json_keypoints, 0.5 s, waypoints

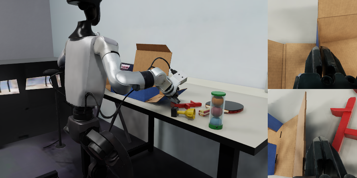R 280 -261 53, 81 28 -52, 3 -90 -44, 0. L 315 181 72, 87 -14 -47, -15 -99 1, 2. Camera -491 -902 317, 62 75 -23, 77 -64 0
{"right": {"points": [182.9, -294.1, 114.8, 280.0, -252.0, 57.3, 280.5, -270.0, 48.5]}, "left": {"points": [210.4, 197.9, 128.2, 313.4, 170.1, 72.2, 316.9, 192.2, 72.0]}}

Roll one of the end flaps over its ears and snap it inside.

{"right": {"points": [179.4, -265.4, 139.4, 276.7, -203.3, 102.2, 277.9, -229.2, 78.7]}, "left": {"points": [208.8, 199.0, 125.0, 310.9, 171.2, 67.4, 314.2, 190.9, 67.2]}}
